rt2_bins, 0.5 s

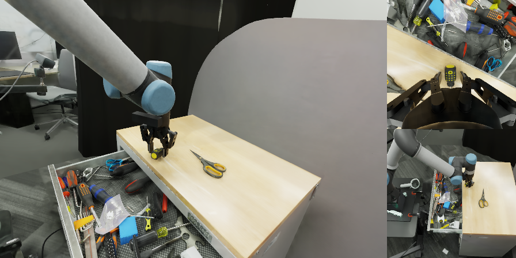R 625 143 28, 0 0 -100, -47 88 0, 48. Camera 318 -375 390, 61 68 -41, 77 -64 9

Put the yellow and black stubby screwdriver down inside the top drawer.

0 128 129 128 128 128 128 255
